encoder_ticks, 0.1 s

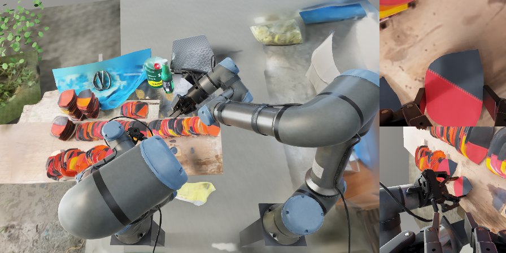R joints -50 -109 -111 -28 144 26, 399 139 226, -35 77 -54, 23 -49 -84, 32. L joints -53 -77 -157 -34 88 67, 279 343 15, 4 0 -100, -51 -86 -2, 69. Camera -137 44 1011, 52 3 -86, 1 -100 -3
1482,807,790,1734,3689,2348,32,1440,1167,267,1661,3054,2809,69

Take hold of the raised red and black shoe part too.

1482,807,790,1734,3689,2348,32,1439,1207,280,1611,3055,2808,66
